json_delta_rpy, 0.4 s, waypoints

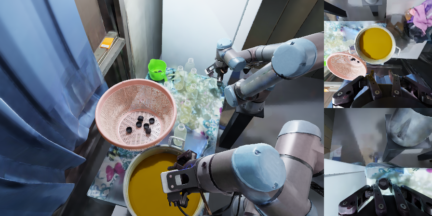R 199 -414 29, -14 1 -99, 5 100 0, 32. L 371 358 441, 50 -2 -86, 4 100 -1, 52. Camera 356 505 1036, 13 -53 -84, -97 -24 0

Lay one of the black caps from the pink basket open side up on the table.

{"right": {"position": {"x": -0.2, "y": -0.1, "z": -5.2}, "rotation": {"roll": -0.1, "pitch": -0.2, "yaw": -0.1}, "grip": 0.00}, "left": {"position": {"x": 0.1, "y": 0.6, "z": 0.1}, "rotation": {"roll": 0.1, "pitch": 0.1, "yaw": 0.1}}}
